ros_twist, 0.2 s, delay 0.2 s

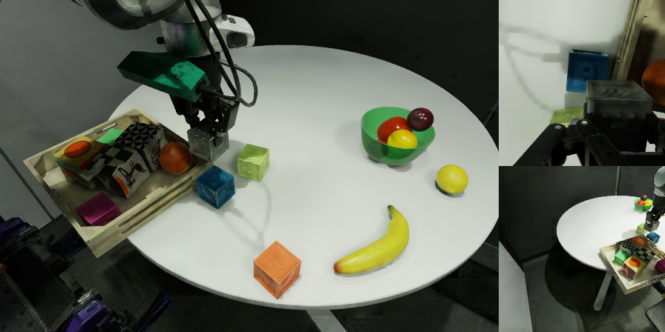R 517 -58 135, -1 1 -100, -7 100 1, 49. Camera 202 -407 492, 57 45 -69, 60 -80 -3

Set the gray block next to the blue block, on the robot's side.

twist: {linear: {x: -0.116, y: -0.050, z: -0.009}, angular: {x: 0.00, y: -0.01, z: -0.12}}
gripper: {position: 0.009}
